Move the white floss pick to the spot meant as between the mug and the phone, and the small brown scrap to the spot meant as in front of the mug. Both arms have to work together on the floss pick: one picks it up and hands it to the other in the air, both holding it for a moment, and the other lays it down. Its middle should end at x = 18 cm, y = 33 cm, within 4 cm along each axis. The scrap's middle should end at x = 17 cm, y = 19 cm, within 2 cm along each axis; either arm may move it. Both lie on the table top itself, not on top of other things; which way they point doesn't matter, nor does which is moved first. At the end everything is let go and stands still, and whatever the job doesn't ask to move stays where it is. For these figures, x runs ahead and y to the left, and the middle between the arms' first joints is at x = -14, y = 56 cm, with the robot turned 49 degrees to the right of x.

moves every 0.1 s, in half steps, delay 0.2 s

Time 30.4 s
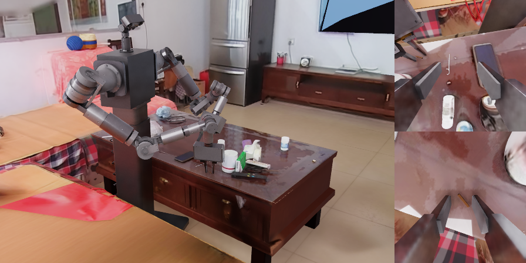C520 R520711695505598517596500472029e444657653 L508684730455582464437500578049e517651826

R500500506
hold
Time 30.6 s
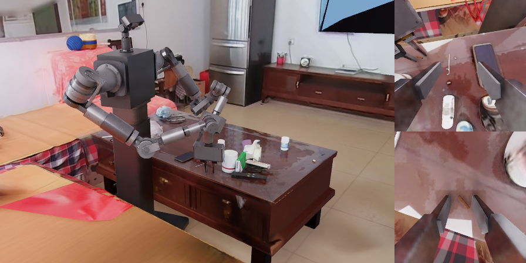C520 R520711695505598517596500472029e445656651 L508684730455582464437500578049e517651826

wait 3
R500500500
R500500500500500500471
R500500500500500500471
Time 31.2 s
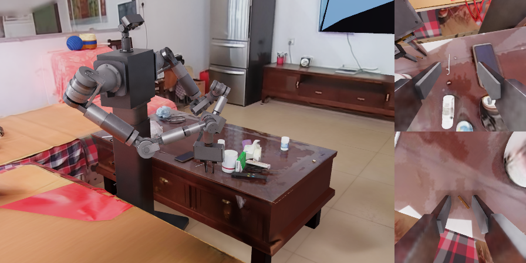C520 R520711695505598517596500472029e445656651 L508684730455582464437500578049e517651826

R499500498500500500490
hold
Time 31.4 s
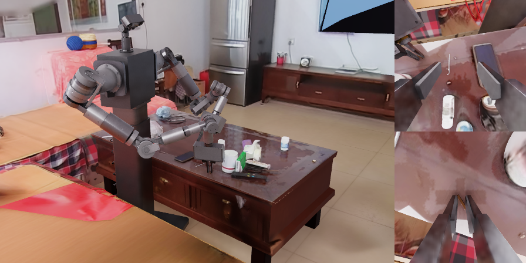C520 R520711695505598517596500472006e445656651 L508684730455582464437500578049e517651826

hold
hold
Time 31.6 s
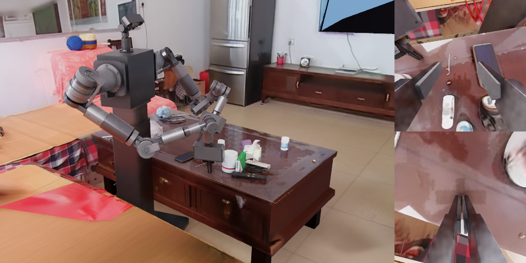C520 R520711695505598517596500472002e445656651 L508684730455582464437500578049e517651826

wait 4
R501492502
R500484500
R511472490
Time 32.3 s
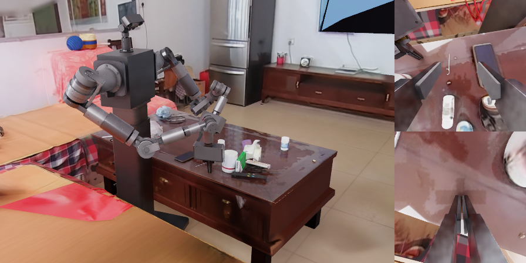C520 R520711695505598517596500472002e445656651 L508684730455582464437500578049e517651826

R520464480
R518474485e520484480
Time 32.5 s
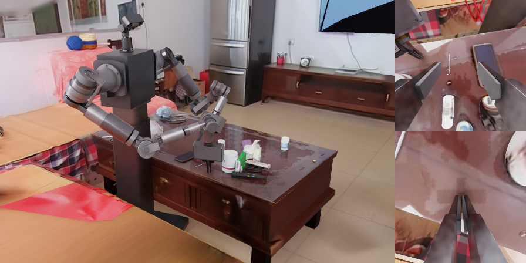C520 R519710695505598517596500472002e446656651 L508684730455582464437500578049e517651826

R507492495e511492483
R502502495
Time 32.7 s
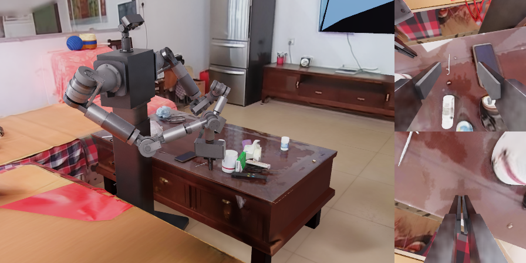C520 R521706694505598518596500472002e448654650 L508684730455582464437500578049e517651826

hold
hold
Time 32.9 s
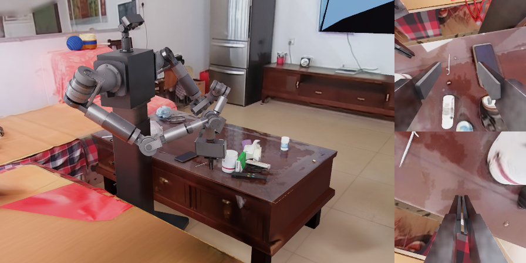C520 R522705693505598518596500472002e449653649 L508684730455582464437500578049e517651826

hold
hold
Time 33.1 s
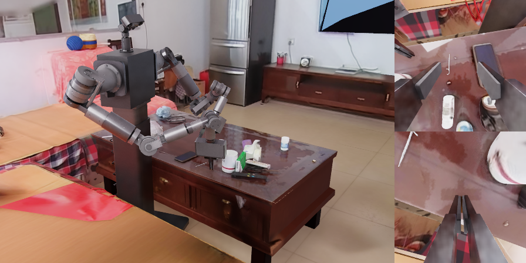C520 R522706693505598518596500472002e449653648 L508684730455582464437500578049e517651826

R509508490e503496497
R527524475e512490492
R530528470498500501498e513486489
R515514482e509492495
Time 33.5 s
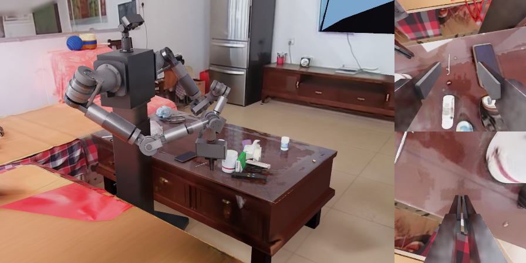C520 R523707692505598518596500472002e449653648 L508684730455582464437500578049e517651826

R503502497
hold
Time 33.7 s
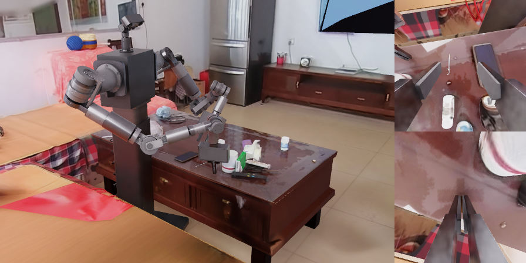C520 R526710689505598517596500472002e450652647 L508684730455582464437500578049e517651826

hold
hold
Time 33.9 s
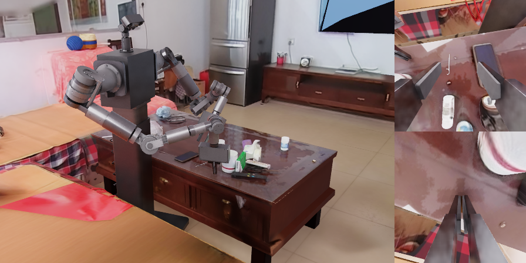C520 R526710689505598517596500472002e451652647 L508684730455582464437500578049e517651826

R500504500
R500508500
R500506500500500500526
R500502500500500500526
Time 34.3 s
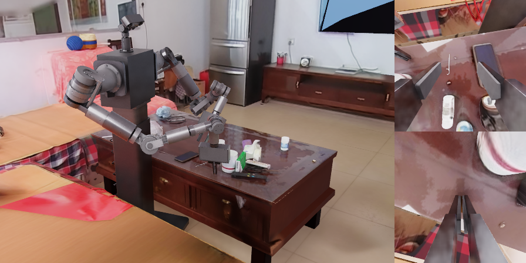C520 R526710689505598517596500472002e451652647 L508684730455582464437500578049e517651826

R500500500500500500513
hold
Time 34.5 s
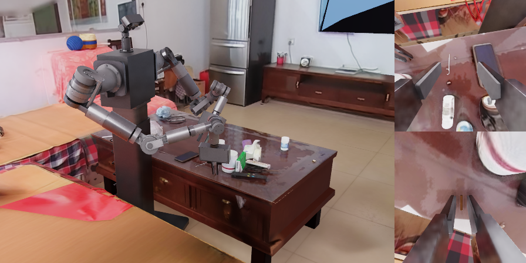C520 R527710689505598517596500472021e451652647 L508684730455582464437500578049e517651826

hold
hold
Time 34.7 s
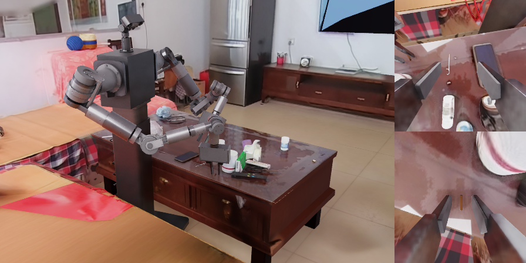C520 R527710689505598517596500472027e451652647 L508684730455582464437500578049e517651826

R500484500
R500470500
R496434489500500500512
R488402479500500500512
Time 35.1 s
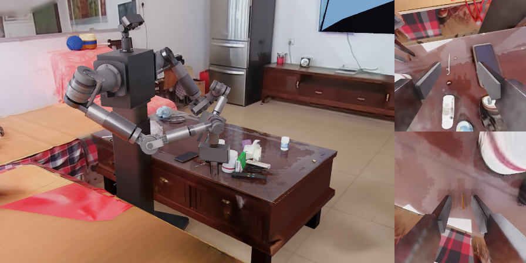C520 R526709689504598517596500472027e451651647 L508684730455582464437500578049e517651826

R496434484
R504480494
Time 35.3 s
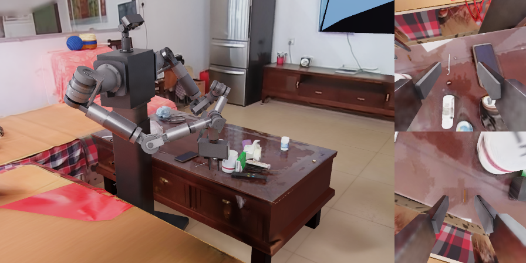C520 R524701688503599517596501473037e452650646 L508684730455582464437500578049e517651826

R504498499
hold
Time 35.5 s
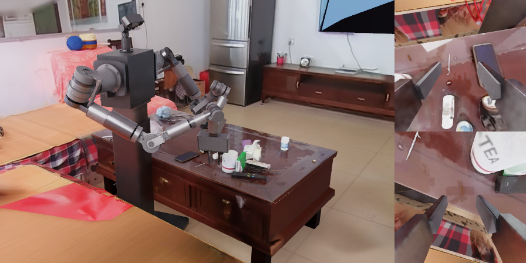C520 R525695686505598517596499473039e453649645 L508684730455582464437500578049e517651826

Re503498490
Re503498490
hold
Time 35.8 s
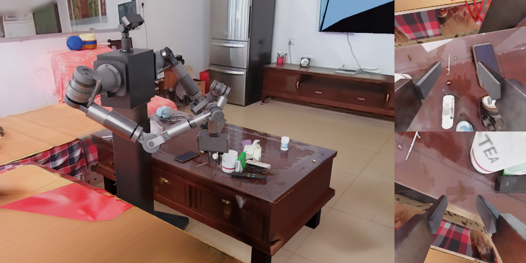C520 R525695686505598517596500473039e453649644 L508684730455582464437500578049e517651826

hold
hold
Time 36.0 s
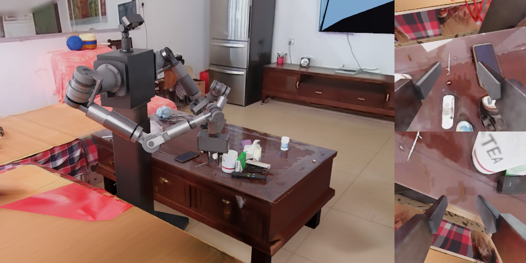C520 R525696686505598517596500472039e453649644 L508684730455582464437500578049e517651826

hold
hold
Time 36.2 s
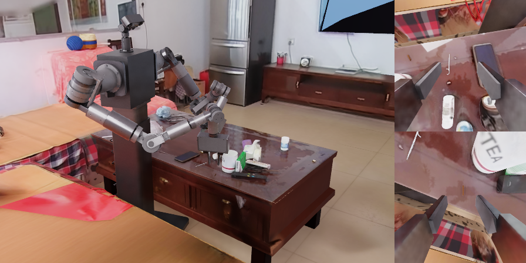C520 R525696686505598517596500472039e453649644 L508684730455582464437500578049e517651826

hold
hold
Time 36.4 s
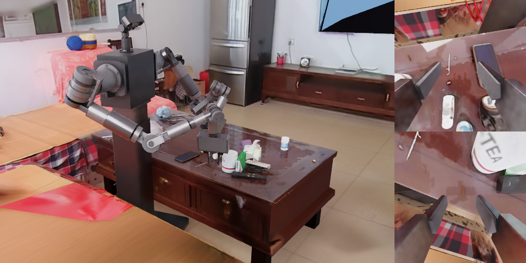C520 R525696686505598517596500472039e453649644 L508684730455582464437500578049e517651826

hold
hold
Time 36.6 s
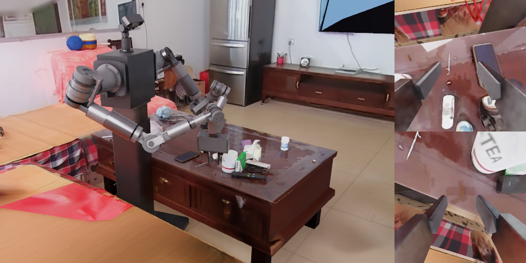C520 R525696686505598517596500472039e453649644 L508684730455582464437500578049e517651826

hold
hold
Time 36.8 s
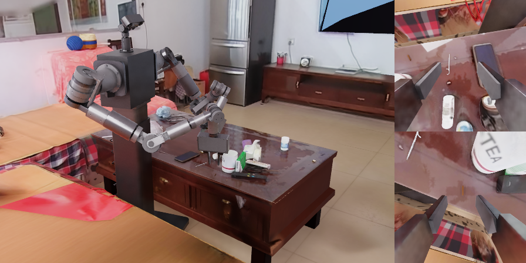C520 R525696686505598517596500472039e453649643 L508684730455582464437500578049e517651826

hold
hold
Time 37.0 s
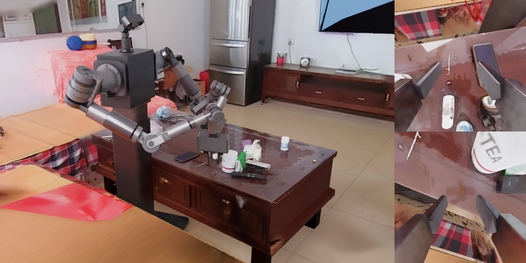C520 R525696686505598517596500472039e453649643 L508684730455582464437500578049e517651826

hold
hold
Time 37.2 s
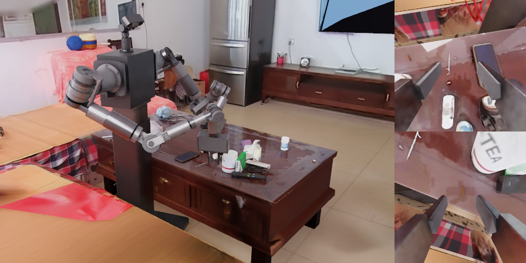C520 R525696686505598517596500472039e453649643 L508684730455582464437500578049e517651826

done
